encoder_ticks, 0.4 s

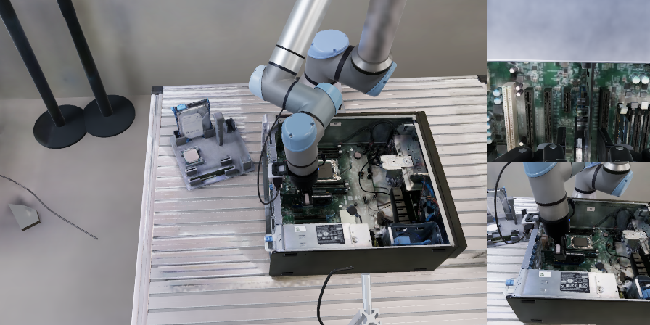R joints 53 -84 125 -126 -81 -125, 440 -106 79, 1 18 -98, -100 3 -1, 30. Camera 1026 -316 1158, -55 3 -83, 6 100 0
2656,1096,3470,618,1131,622,30

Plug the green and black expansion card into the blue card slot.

2661,1068,3453,655,1123,628,31
